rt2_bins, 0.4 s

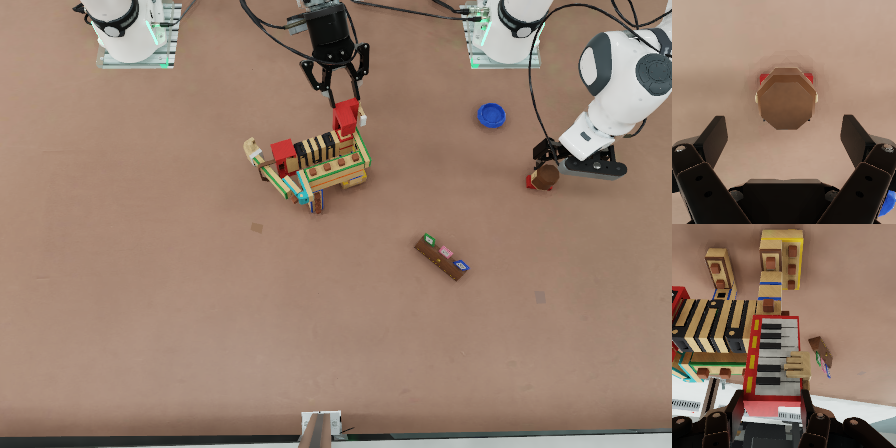R 356 53 270, 66 24 -71, -34 94 0, 50. L 427 561 94, 0 1 -100, -15 -99 -1, 88. Camera 885 16 1050, -32 2 -95, 1 100 2

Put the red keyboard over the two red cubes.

0 128 128 117 128 128 128 228 128 128 128 128 128 128 0
